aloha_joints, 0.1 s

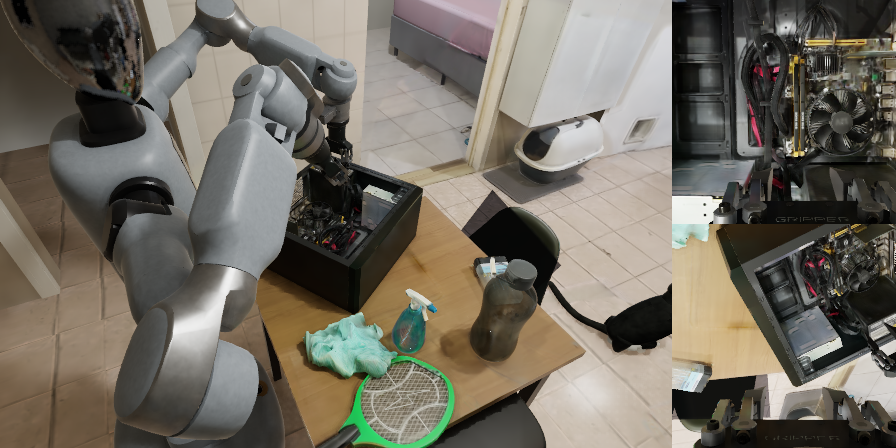R joints -96 -14 102 130 10 38 -69, 366 -172 497, 52 38 -77, -21 93 31, 47. L joints 130 57 -82 -86 -20 -13 72, 517 167 244, 0 0 -100, -53 85 0, 49. Camera 73 -798 973, 31 68 -66, 91 -42 0
[2.275, 0.997, -1.434, -1.505, -0.357, -0.225, 1.251, 0.48, -1.677, -0.252, 1.785, 2.264, 0.183, 0.670, -1.208, 0.46]

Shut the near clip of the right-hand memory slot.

done
